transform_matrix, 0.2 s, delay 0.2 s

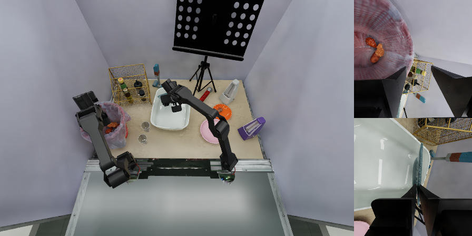R 406 39 197, 59 15 -79, 77 20 61, 2. L 259 449 303, 69 38 -62, 54 30 79, 53. Camera -166 13 950, 48 0 -88, 0 -100 0
right matrix: -0.248 0.766 0.594 0.406 0.969 0.201 0.146 0.039 -0.008 0.611 -0.791 0.197; gripper: 0.002
left matrix: -0.485 0.538 0.689 0.259 0.874 0.301 0.381 0.449 -0.003 0.788 -0.616 0.303; gripper: 0.053

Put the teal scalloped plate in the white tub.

right matrix: -0.244 0.769 0.591 0.404 0.970 0.198 0.143 0.038 -0.007 0.608 -0.794 0.141; gripper: 0.000
left matrix: -0.486 0.537 0.690 0.259 0.874 0.301 0.381 0.448 -0.003 0.788 -0.616 0.303
